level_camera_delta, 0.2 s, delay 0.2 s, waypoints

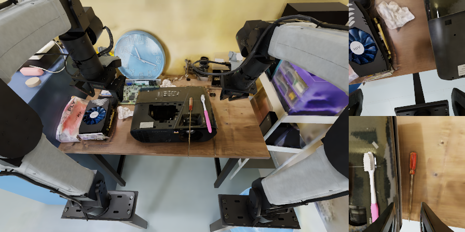R 170 382 389, -18 95 25, 98 19 -1, 29. L -225 340 363, 0 100 5, 97 1 -24, 98. Camera 548, -2 78 63, 100 2 0

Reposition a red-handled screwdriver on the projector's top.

R521535508524491533501 L501501500500500500501
